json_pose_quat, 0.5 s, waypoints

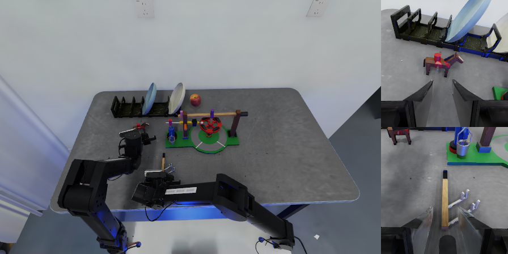R 274 158 38, 86 0 -51, 0 -100 0, 35. L 453 275 89, 89 11 -44, 18 -98 12, 26. Camera -106 49 832, 63 -3 -78, -4 -100 1
{"right": {"position": [0.274, 0.158, 0.038], "rotation": [0.001, 0.869, -0.001, 0.494], "gripper": 0.035}, "left": {"position": [0.453, 0.275, 0.089], "rotation": [0.003, 0.842, 0.111, 0.528], "gripper": 0.026}}

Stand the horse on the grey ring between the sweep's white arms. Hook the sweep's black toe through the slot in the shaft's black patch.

{"right": {"position": [0.274, 0.158, 0.039]}, "left": {"position": [0.475, 0.289, 0.085], "rotation": [-0.028, 0.822, 0.052, 0.566]}}
